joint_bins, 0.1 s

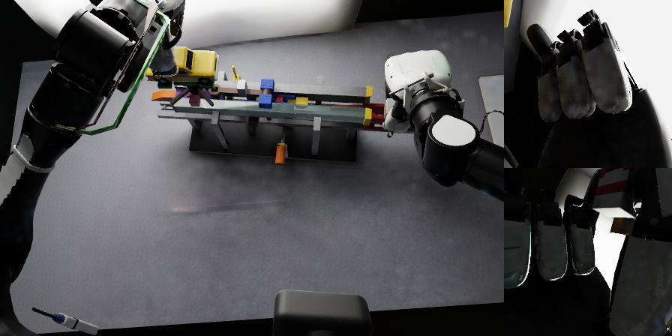R joints -18 -59 54 -76 -45 29, 471 -124 122, 1 65 -76, -100 4 2, 27, tips 48 99 69, 50 47 74, 23 76 8, 36 74 -7, 49 74 -22. L joints -28 -57 61 38 63 37, 484 228 303, -3 -35 -94, 100 -1 -2, 49, tips 26 -117 65, 26 -43 69, 13 -81 2, 28 -79 -10, 44 -78 -23. Camera 142 22 852, 28 12 -95, 7 -99 -11

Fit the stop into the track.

129 126 128 128 126 128 0 128 128 128 128 128 128 128 128 128 128 128 128 128 128 128 128 128 128 128 128 128 144 128 128 128 128 128 128 128 128 128 128 128 128 128 128 128
